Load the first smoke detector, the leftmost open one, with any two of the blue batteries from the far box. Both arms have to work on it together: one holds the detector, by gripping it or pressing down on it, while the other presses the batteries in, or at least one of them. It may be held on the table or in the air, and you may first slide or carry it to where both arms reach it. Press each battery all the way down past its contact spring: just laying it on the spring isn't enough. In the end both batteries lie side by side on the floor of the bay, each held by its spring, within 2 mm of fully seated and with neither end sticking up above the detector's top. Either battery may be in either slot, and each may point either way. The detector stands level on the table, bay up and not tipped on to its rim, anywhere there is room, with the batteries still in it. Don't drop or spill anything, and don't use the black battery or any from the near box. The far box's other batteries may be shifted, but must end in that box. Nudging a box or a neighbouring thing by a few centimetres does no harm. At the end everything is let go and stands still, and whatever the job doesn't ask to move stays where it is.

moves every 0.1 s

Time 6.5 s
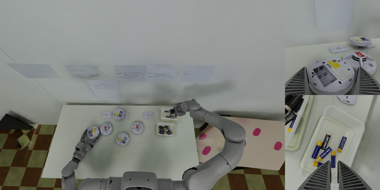C561 R570815378490595528469470590017e615697288 L400819336529532590595498470119e408748194

R496506501 L499503501
R496506501 L499503501
R496506500 L499503501
R496506500 L499503501
R496505500 L498503501
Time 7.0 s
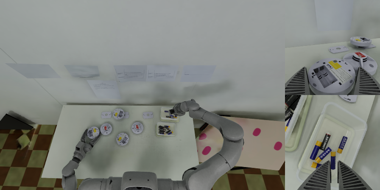C561 R570817379490595528468470590017e614698289 L400820337529532590595499470119e408748195

R496503499 L498503500
R496501499 L498503500
R496501499 L499503499
R496501499 L499503499
R496501499 L498502499
R496501499 L498502499
R496501499 L498502500
R497500499 L498502500
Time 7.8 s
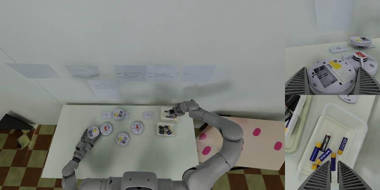C561 R570818379490595528469470590017e614699290 L400820337529532590595498470119e408748195

R498500500 L498502499
L498502499
L499502499
L499502500
L498502500
L498502499
L499502499
L499502499
L498502499
L498502500
L499502500
L499502499
L499502499
L498502499
L498502500
L499502500
L499502499
R501501499500499500500 L498502499499499501495
R502502498 L498502500499499501495
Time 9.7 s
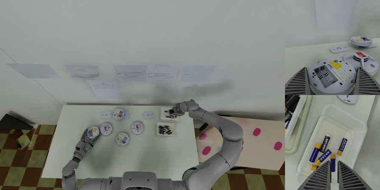C561 R569818379489595528469470590017e614699290 L400820337529532590595499470116e408748195

R502503498 L499502499499500500491
R502505499 L500502499499500500495
R501506499 L500502499499500500495
R500505499 L499502499499500500495
R500505500 L499502499499500500506
